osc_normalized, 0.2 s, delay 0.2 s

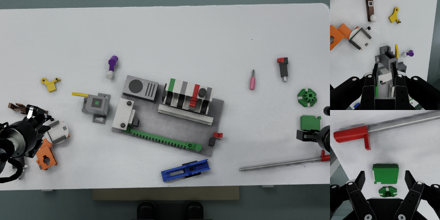R 360 -430 43, 26 -2 -96, 7 100 0, 79. L 375 339 202, 43 -19 -88, 86 -19 46, 27. Camera 186 27 1243, 21 0 -98, -1 -100 0

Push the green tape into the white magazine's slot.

[0.006, -0.003, -0.025, 0.000, 0.000, 0.000, -0.81, 0.000, 0.000, 0.000, 0.000, 0.000, 0.000, 0.36]
